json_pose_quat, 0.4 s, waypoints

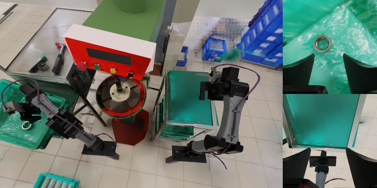R 269 -351 307, 48 0 -88, 2 -100 1, 87. L 106 709 224, -54 70 -48, 74 66 13, 69. Camera -126 21 976, 51 2 -86, 6 -100 1
{"right": {"position": [0.269, -0.351, 0.307], "rotation": [0.004, 0.969, 0.011, 0.248], "gripper": 0.087}, "left": {"position": [0.106, 0.709, 0.224], "rotation": [0.441, -0.323, -0.797, -0.258], "gripper": 0.069}}

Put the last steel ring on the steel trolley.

{"left": {"position": [0.095, 0.709, 0.217], "rotation": [0.462, -0.303, -0.796, -0.247], "gripper": 0.070}}
